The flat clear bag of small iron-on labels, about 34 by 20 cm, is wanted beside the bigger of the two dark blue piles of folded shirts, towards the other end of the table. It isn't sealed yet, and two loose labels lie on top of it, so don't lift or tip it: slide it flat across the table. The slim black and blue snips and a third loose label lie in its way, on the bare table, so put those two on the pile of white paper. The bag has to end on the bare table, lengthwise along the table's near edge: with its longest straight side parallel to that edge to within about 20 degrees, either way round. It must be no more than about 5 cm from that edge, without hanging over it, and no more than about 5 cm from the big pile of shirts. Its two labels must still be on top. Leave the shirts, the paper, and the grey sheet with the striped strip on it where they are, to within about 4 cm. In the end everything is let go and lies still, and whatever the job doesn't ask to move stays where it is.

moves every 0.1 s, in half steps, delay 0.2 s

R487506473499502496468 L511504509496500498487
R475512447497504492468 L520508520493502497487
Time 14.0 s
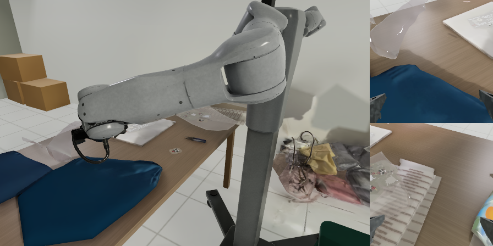C523 R567580615419558506506498600082e648498555 L431583407465560572589497546083e526519353

R473510441497502492481 L523506523493502497493
R474510443496504491500 L524508522492500496500
R471512438496504491500 L528508527491502497500
R468512430498502489500 L530510531491502497500
R478508452497502492500 L520506520493502497500
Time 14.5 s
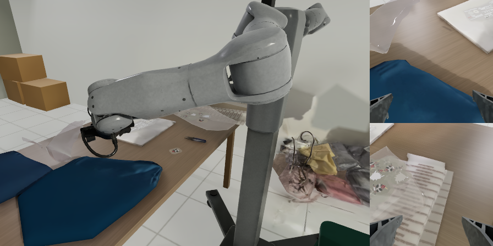C523 R561583604424564508510500599051e651495552 L436585412467565568589497546071e529518353

R478506452498502494500 L522506519493502497500
R474510446499504491500 L525508524491502497500
R468512430496504491500 L531510530491502497500
R479506454497502495500 L520506520494502499500e510512501
R478508452496500493500 L520506520493502497500e508514502
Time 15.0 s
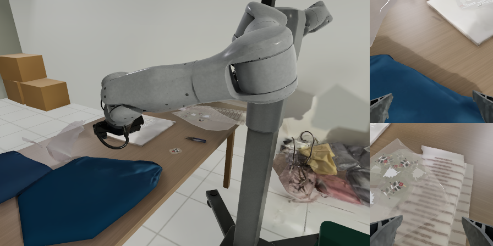C523 R555586590430571510514500599051e652493550 L442588418470571563589498545071e531518352

R474512446498504489500 L525506527492500496500
R463512429496504491500 L529508533492502496500
R474508450497502495500 L522508522493502497500
R474506450497500495500 L523508521493502497500
R472512444496504491500 L527510526491502497500
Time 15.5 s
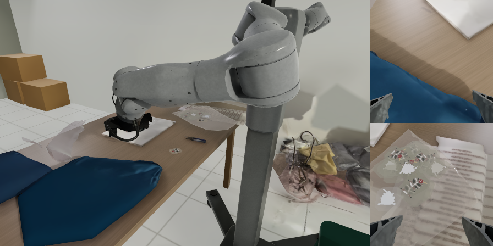C523 R548589575436576510518502598051e650495552 L448590424473577558589498545071e532520352

R461510427496502491500 L533512531491504497500
R471506449 L524506522495504496500
R470504448498500497500 L523508521494502494500
R471510445497504492500 L525512524491500497500
R461512427494502492500 L531512532491502497500
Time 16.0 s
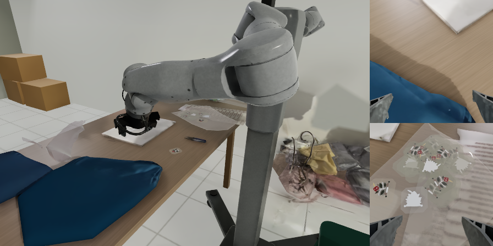C523 R543592564443581511522502598051e646499556 L453592429475581553590499544071e531519352

R471506449497500495500 L523508523495504496500
R469504446497498495500 L520508523493504497500
R469510442497504492500 L524514525491502497500
R460510426496502493500 L531514532492504496500
R470506448497498495500 L522510522495502496500
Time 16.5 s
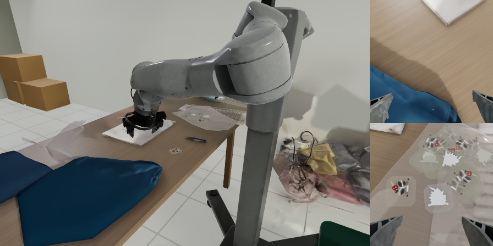C523 R537595552450586512526502596051e638507563 L459595435478586546590500543071e527518353

R470506448497498495500 L520512520493502497500
R469510442497504492500 L525516524491502497500
R461510427494502492500 L530518531489504495500
R469506449 L519512521493504497500e464478512
R471510452498500497500 L519512518493504497500e463474513
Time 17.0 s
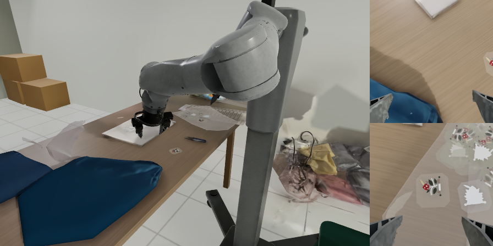C523 R530598536459590511530502595051e621519568 L466600441482590539590499543071e520517355

R472518444499506491500 L525520520491502497500
R467520428496504491500 L531524525489504495500
R476514446496500493500 L519516518493504497500
R480518448496500493500 L517514518493504497500
R477528443496504491500 L522520522491502497500
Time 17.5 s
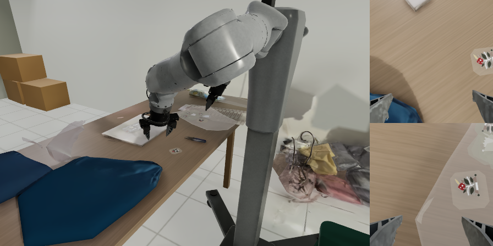C523 R524601524464593511533502594051e605530569 L471604446485593534591500541071e510511360

R474532431495502489500 L525524524489504498500
R481520450496500493500 L522518515491504497500
R484522451497502495500e437510484 L522518515491504497500
R482532444499504491500e422510477 L523522521491502497500
R475530440499502491500 L524524522491504497500
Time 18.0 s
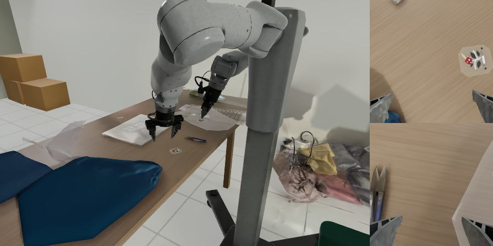C523 R519608512471595509536502593051e590538564 L475608450488595527591500541071e497503369

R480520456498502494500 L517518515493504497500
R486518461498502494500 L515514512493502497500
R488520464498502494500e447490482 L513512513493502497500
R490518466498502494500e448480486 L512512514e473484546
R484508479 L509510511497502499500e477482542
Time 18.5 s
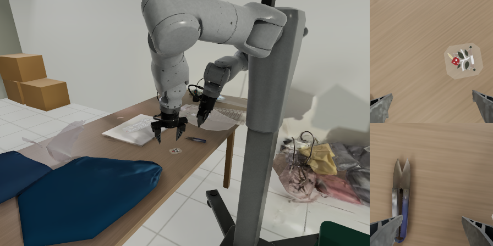C523 R515614500479597508540501592051e576541558 L480613454491597521592500540071e487499381

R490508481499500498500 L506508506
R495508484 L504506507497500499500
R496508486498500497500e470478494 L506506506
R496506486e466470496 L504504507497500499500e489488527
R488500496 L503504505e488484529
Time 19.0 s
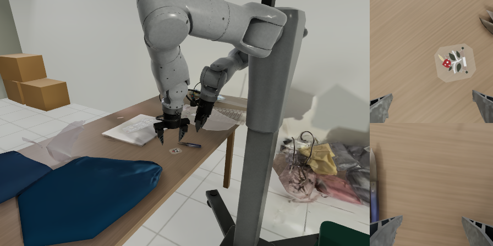C523 R514618494483598506541501591051e567539555 L482615457492598518592500539071e483497389

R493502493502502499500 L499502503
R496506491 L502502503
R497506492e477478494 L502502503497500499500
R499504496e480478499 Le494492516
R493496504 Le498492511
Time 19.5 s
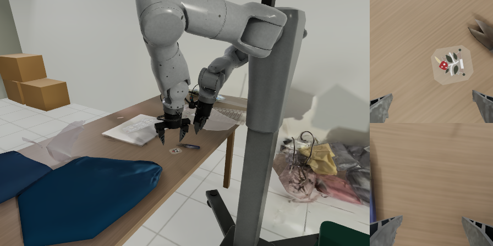C523 R512618492484598507542500591051e563537554 L483616458493598517592500539071e481495393

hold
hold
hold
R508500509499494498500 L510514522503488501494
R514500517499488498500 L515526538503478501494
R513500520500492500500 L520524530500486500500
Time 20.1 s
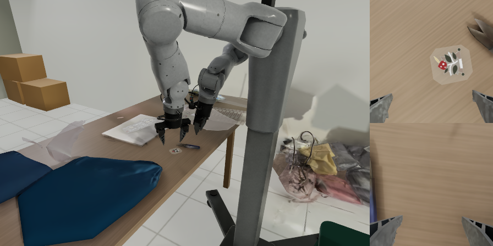C523 R512618492483598507540500591051e561534554 L483616459492598516591500541069e480495396

R509500518500494500500e504474517 L512524518500490500500e484502556
R511500517500492500500e502470513 L507528514500490500500e486496559
R508496519503492501500 L503528508498494501500
R507498514500494500500 L506524506500494500500
R506500508500494500500 L506518506e495498539
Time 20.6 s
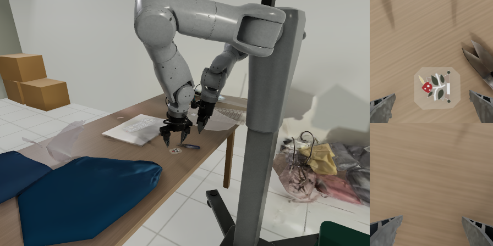C523 R515619496484598506533500594051e563529557 L486622465489598517585500553065e476497408

R506500508 L503512505500496500500e496488545
R502498503 L498510501
L499510498
L502512496
Re494486502 L502512499e500490536
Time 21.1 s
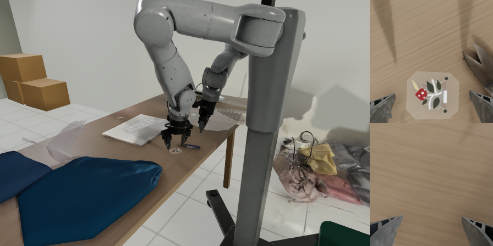C523 R517618498484598505530500595051e564528559 L486626467489598517583500556065e475497416

Re493486500 L502510499e500486543
L496506498
L499504498
hold
hold
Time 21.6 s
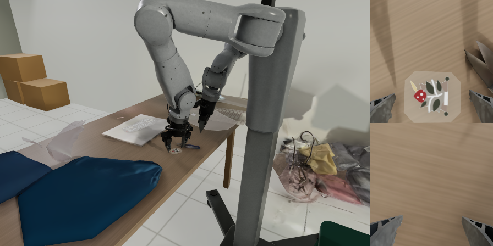C523 R516618498483598505530500595051e563526559 L486628466489598517583500556065e475497421

hold
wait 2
L499502498500500500493
L499502498500500500493
L500502500500500500486
L502502499500500500486e501494516
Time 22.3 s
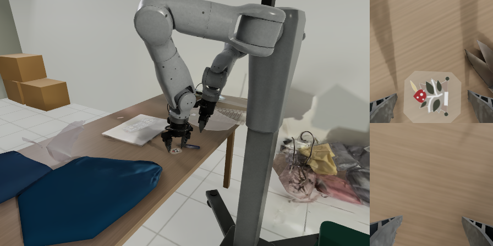C523 R516618498483598505530500595051e563526559 L487629466489598516583500556060e475497421

L502500499500500500486e501494516
L502500499500502500486
L502500499499500498493
L502500499499500498493
L502500499500500500493
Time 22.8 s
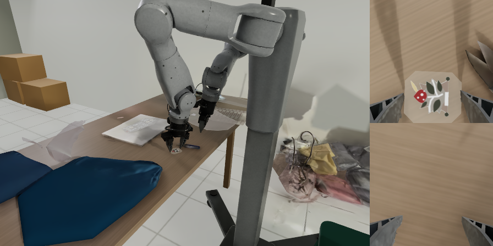C523 R516618498483598505530500595051e563526559 L487629466489598517582500557050e475496423

hold
hold
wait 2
L500476500
R499500498 L500452500
R497500495 L473446518
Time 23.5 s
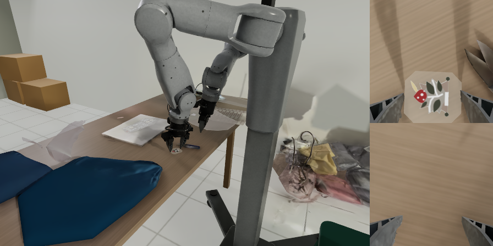C523 R517618498483598505530500595051e563526559 L487628466489598516583500556050e476495423

R496502493 L452454529
R494502494 L448462534e510466508
R493502493 L443476537e505480518
R492500488 L437490539
R491500487 L433494544
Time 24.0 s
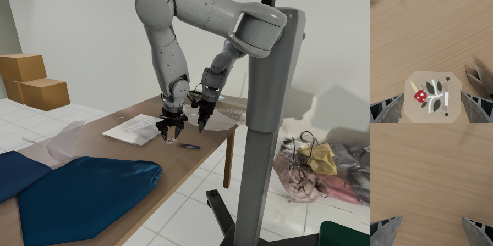C523 R516618497483598505530500595051e561527558 L480618470490598516582499557050e477487421

R486502478 L435496543
R480504473e470498477 L435496543
R479502468e466496474 L435498543
R471500464 L436498545
R467502457 L437498542
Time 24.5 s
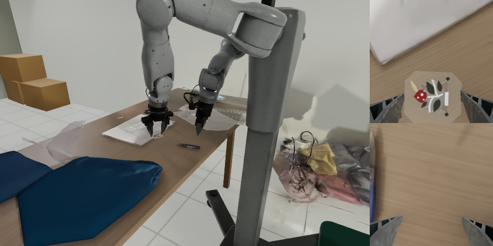C523 R512619491484599505530500595051e557528553 L464617480489598516583500556050e477488427

R468504452 L437496542
R473508456 L437502542e505520547
R477510462 L439506542e507524551
R480510470 L447508533
R486508476e479496476 L462508523
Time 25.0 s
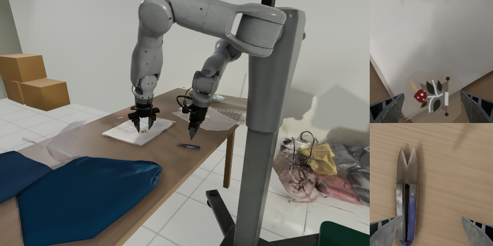C523 R505620482483598505530500595051e549529545 L448617490489598517582499557050e478492436

R492514484e485496481 L478518514
R490518492 L489524509
R492520496 L494526506e506518527
R497518492 L496520508e510512529
R499512496 L493514504
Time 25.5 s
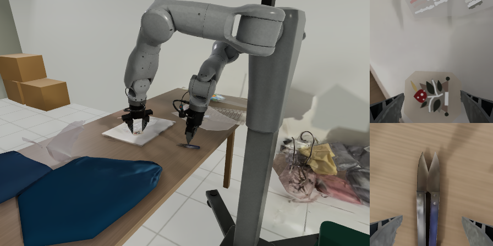C523 R502623477483598505530500595051e545530539 L441622494489598517582499557050e478499442

R501510497 L497512502
R500512500 L499510503
R500512500 L499510503
R500512500 L499510503e508504519
R500508500 L499508503e509502521
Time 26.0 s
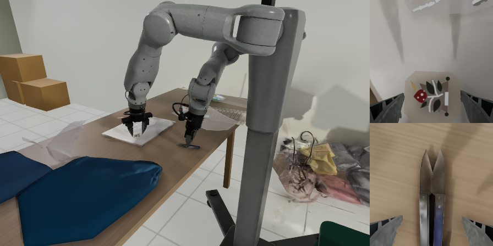C523 R501626476483598505530500595051e545532538 L441625494489598516582500557050e480501446

R500508500 L496504501
R500508500 L495502503
R502506499 L499502503
hold
hold
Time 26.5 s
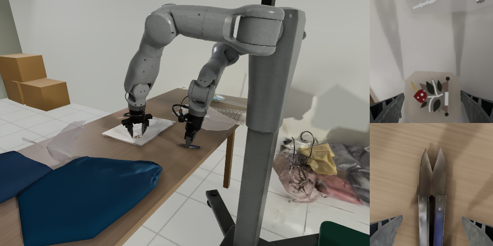C523 R501627476483598505530500595051e545533537 L440626494489598516582500557050e480502448

hold
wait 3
R501500502500498500493 L499500503500500500521
R501500502500498500493 L499500503500500500521
R500500500500500500486 L500500500500500500513
R498500501500500500486
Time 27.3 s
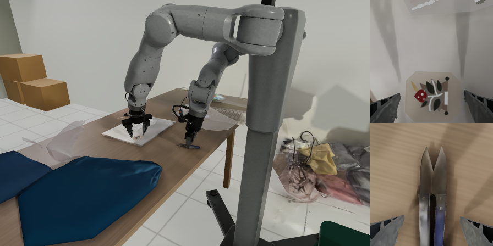C523 R501628476483598505530500596046e545533537 L440626495489598516583500556062e480502448

R498500501500500500486
R500500500500500500486
R500500500498500501486
R500500500500500500487
R501500502500500500489
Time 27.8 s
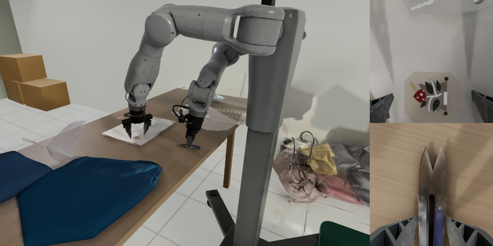C523 R501628476483598505529500596021e545533537 L441626495489598516583500556069e480502448

R500500500500500500490
R500500500500500500494
R500500500500500500494
R500500500500500500494
hold
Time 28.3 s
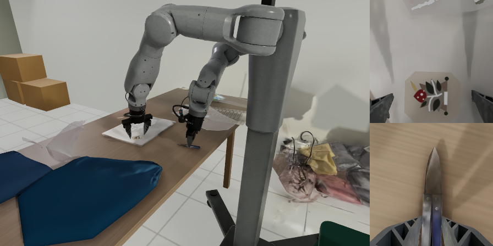C523 R501628476483598505530500596015e545532537 L441626495489598516583500556069e480501448

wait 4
R500474500 L500492500500502500513
R498446501 L500482500500502500513
R479444523499490503490 L500476500500502500507
R466458546499482503490 L500474500
R464468558501482502490 L499476498499502498500
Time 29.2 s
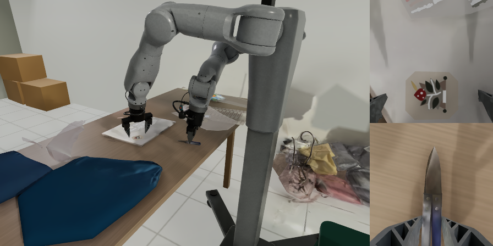C523 R501620477484599504526501597016e545529540 L441623495489598517583500556081e481499448

R462480559501480502490 L499472498e508472509
R458490564501478502490 L499468496498504501500e508468509
R458496571503478501490 L501466497499506503500
R473498546501488502490 L500480500
R473498546501488502490 L503482491
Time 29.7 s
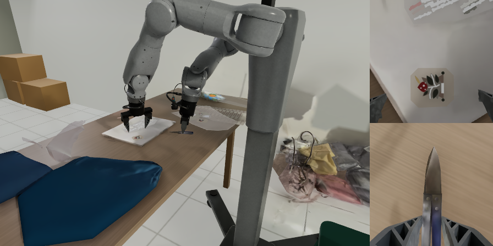C523 R493616489483599500507501600016e547521547 L441617494490598516584500554081e481493448

R469498554500480500490 L511480481499502498500
R458496571503480501490 L510474479
R473498546503488501490 L507484488
R475498545500488500490 L509490485498504501500
R468500553500478500490 L517494475
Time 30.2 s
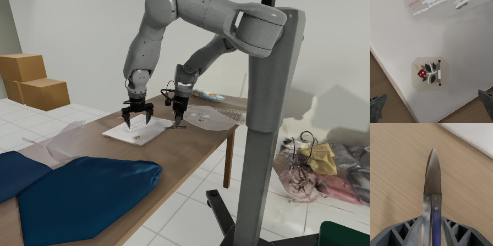C523 R484616503482598498490500599016e549517550 L443611492491598516585500552081e482486445

R458498571503478501490 L518494469
R474498544500488500490e489474495 L511496481
R474498544501488502490e486468490 L511498481500502500500
R464496555503478501490 L515500476500504500500
R458494571503478501490 L518502466
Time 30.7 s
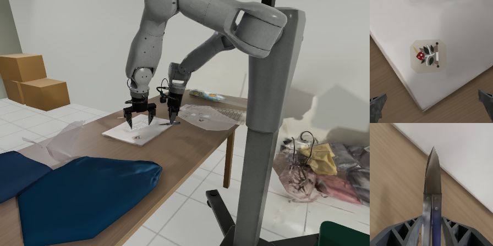C523 R478616513483598494474502596016e549514550 L447610487491598515586500551081e482483443

R474496544503488501490 L510500479
R474500541503486501490e480482477 L513500480500502500500
R467502548500478500490e474486467 L515500476500504500500
R459498565506478501490 L519502471
R471498543503486501490 L511500481500502500500
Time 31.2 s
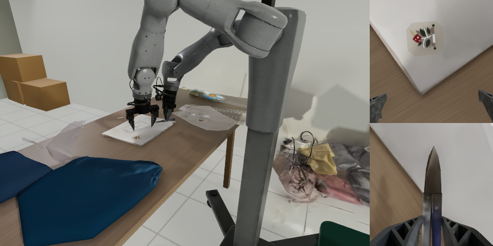C523 R470616527485598490454502589015e544511545 L451610480492598515588500548081e482480439

R485516522501494502490 L511500483
R493532512500496500490 L509500485
R498534508 L508500483500502500500
R494528506500498500490 L506500487
R496522505 L505500489
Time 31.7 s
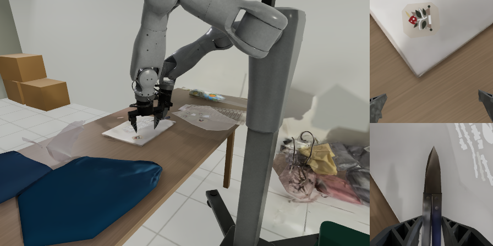C523 R465619534485598490448500585016e541513540 L454610476492598516588500547081e482478437

R499518503502498499490 L504500492
R499514503 L503500493
R498514501 L503500493
R499514503500498500490 L503500493
R498514501 L503500493498502501500
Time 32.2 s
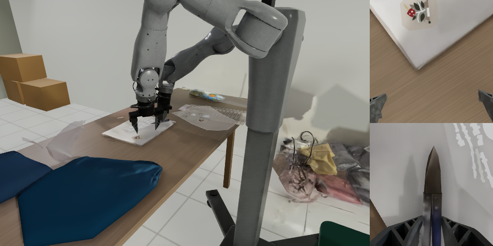C523 R464623536485598491447500585016e540519537 L455610474492598516589500546081e482477436

R499512503 L503500493
R500508500 L499500496
R502504499
hold
hold
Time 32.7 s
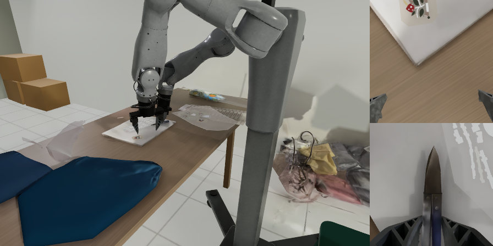C523 R464625536485598491446500584016e539521535 L456610473492599515589500546081e483476436

R502498499500498500540 L516500506
R502492499500498500540 L534500516
R499478503500500500530 L557500525
R498470504500502500510 L566500528
R495474503 L554500524
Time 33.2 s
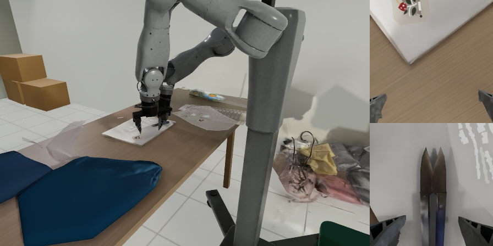C523 R464624535486598490445500584049e540520536 L460610475491599515589501546081e483476437

R497458502 L554500524
R499438503 L561500527
R496438505 L560500525501500497500e503500508
R509442518499504506500 L555500521e502502506
R527442526498510508500 L558500522
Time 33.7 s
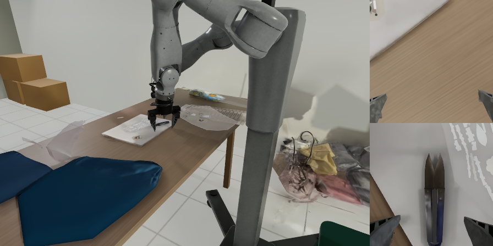C523 R465614536486599490446501584055e541511540 L474610481491598515589501546081e485474441

R533436536500514507500 L563502523
R520458523498508504500 L540502514
R526474528498506504500 L540502514
R544480538499510506500 L548502521
R554476548498514508500 L560502525
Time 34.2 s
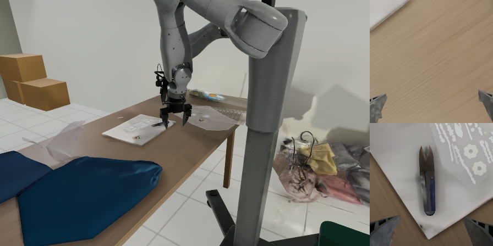C523 R470603541481598491452499587055e550499551 L486610486492599515588500547081e486475444

R535482532496510505500 L539502515
R535486532498508504500 L540502517500500500500
R545486540499510506500 L549502523
R556484549497514507500 L561504527e502518521
R538488535499510506500 L540504517e497516509
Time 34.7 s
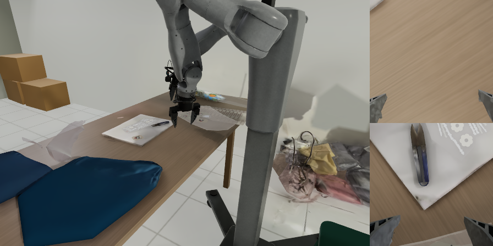C523 R483599551475596491460498592055e563494562 L498610491491598515588501547081e488476450

R538488535499510506500 L541504518
R547486538497510507500 L547502524
R556486552497514507500 L556504530
R536488536499510506500 L539504520
R536488533499510506500 L538504521501500497500e499522513
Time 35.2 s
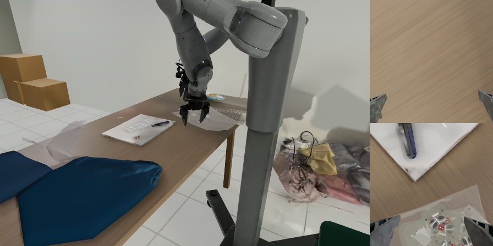C523 R494596560470595492469498595055e579492568 L509611497491598515588501547081e489480455

R545486540499510506500 L543504529e499528517
R555486550499514506500 L554504534
R536488533499510506500 L539504522
R536488533499510506500 L537504523500500500500
R546484541500510507500 L541506530
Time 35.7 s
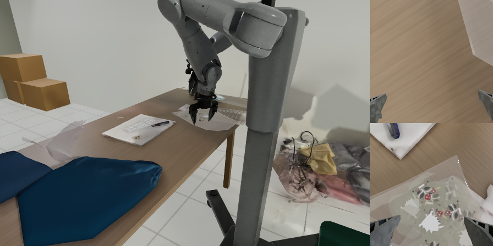C523 R504594569465594494476498597055e592491571 L518612503492598515588500547081e490484460

R555484547498512508500 L553506537e512534528
R536488529496510505500 L534504523e503528515
R535488532496510505500 L537506526
R545486540499510506500 L539508534
R555486547498514508500 L550508539
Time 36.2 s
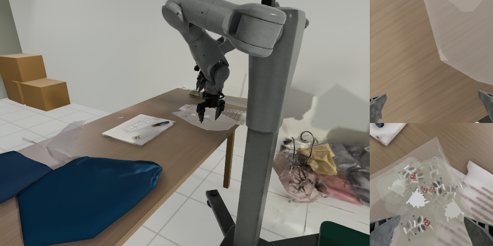C523 R516591578460592495484498599055e609493572 L527613510491598515588501548081e494490466

R536488529497510507500e558522490 L534504526
R535488532497510507500 L534504526500498500500
R544486538497512507500 L541506533e514534522
R553486544497514507500 L549508537e516540521
R534488530499510506500 L537506523
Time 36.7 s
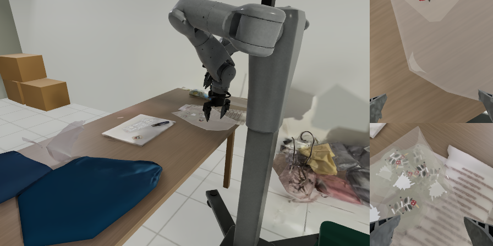C523 R528589588456590498494499600055e623498569 L536614519490598515587502549081e499495473

R527490526499510506500 L529504519
R528490525499506506500 L527504518
R527492523499506506500 L527504518
R520492520498508504500 L522504515
R515492516499506503500 L519504511e502520503
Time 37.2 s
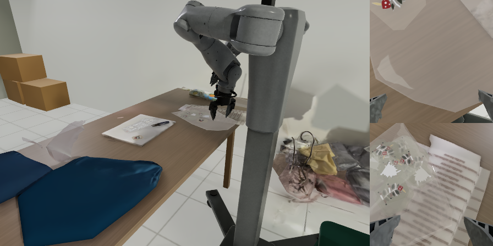C523 R535587594453588500499499600055e633504566 L542615524491598515587501549081e502500476

R513492516 L517502508e500520500
R509494511499504503500 L516502506
R507496510 L509502506
R507496510 L511502505
R507496510499502503500 L511502505
